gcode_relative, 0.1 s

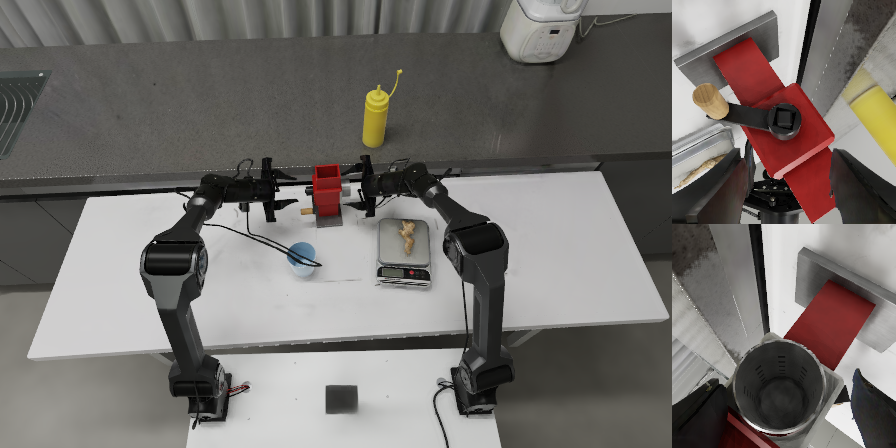R 487 -29 115, 34 75 -57, -81 -8 -58, 71. L 464 115 148, 38 -75 -54, 84 3 55, 47. Camera -162 13 983, 53 -1 -85, -3 -100 -1

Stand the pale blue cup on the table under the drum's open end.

T1 G91 G1 X-3.6 Y-3.8 Z5.5 A-0.1 B-0.3 C0.4 S72.0
T2 G91 G1 X0.0 Y0.0 Z0.0 A0.0 B0.0 C0.0 S48.2
